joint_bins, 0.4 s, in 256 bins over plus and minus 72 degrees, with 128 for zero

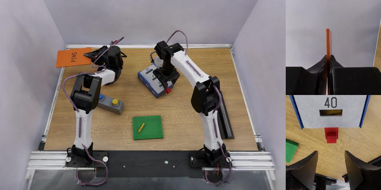R joints 28 129 123 -79 0 -10, 375 -111 115, 7 5 -100, 61 -79 0, 52. L joints -17 127 83 42 -75 88, 511 327 203, 53 85 -1, 0 0 -100, 4. Camera -172 17 979, 49 1 -87, 0 -100 -1

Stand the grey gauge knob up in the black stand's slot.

127 127 112 146 128 128 152 128 128 128 128 128 128 0
